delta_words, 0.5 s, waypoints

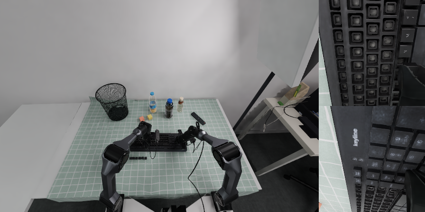R 122 879 431, -42 90 11, 9 17 -98, 0. L -90 868 416, -1 100 -1, -1 -1 -100, 13. Camera 918, 0 74 67, 100 0 0

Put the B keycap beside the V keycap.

R right 13 down 23 near 14 tipnear 3 ccw 1 tipright 3 L right 10 down 14 near 86 tipaway 0 close 13
